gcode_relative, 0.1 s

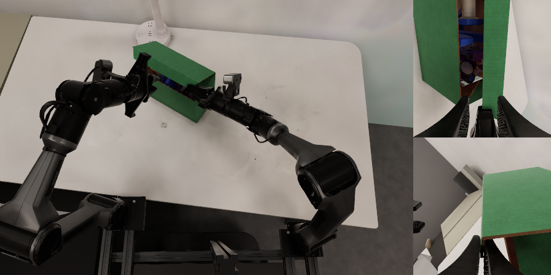R 360 89 226, 39 92 -3, 61 -28 -74, 2. L 329 187 288, 64 -29 -71, 65 -28 71, 23. Camera -23 2 878, 34 4 -94, 12 -99 0

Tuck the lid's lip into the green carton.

T1 G91 G1 X0.0 Y0.2 Z-2.8 A-1.6 B-3.4 C0.1 S0.0
T2 G91 G1 X0.0 Y0.0 Z0.0 A0.0 B0.0 C0.0 S24.0
